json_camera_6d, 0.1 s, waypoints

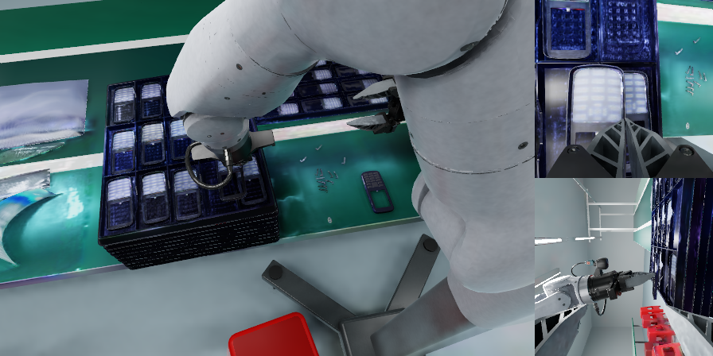R 169 -129 672, -98 16 -9, 1 56 83, 65. L -50 -23 682, 7 30 95, 98 -20 -1, 1. Camera 762, -1 -56 -83
{"right": {"position": [0.169, -0.129, 0.672], "rotation": [-0.188, -0.813, 0.551, 0.014, 0.559, 0.829], "gripper": 0.065}, "left": {"position": [-0.050, -0.023, 0.682], "rotation": [-0.190, -0.932, 0.308, 0.979, -0.202, -0.007], "gripper": 0.001}}

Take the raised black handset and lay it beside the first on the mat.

{"right": {"position": [0.169, -0.128, 0.672], "rotation": [-0.189, -0.813, 0.552, 0.015, 0.559, 0.829], "gripper": 0.066}, "left": {"position": [-0.016, -0.056, 0.670], "rotation": [-0.264, -0.920, 0.290, 0.879, -0.353, -0.322], "gripper": 0.000}}
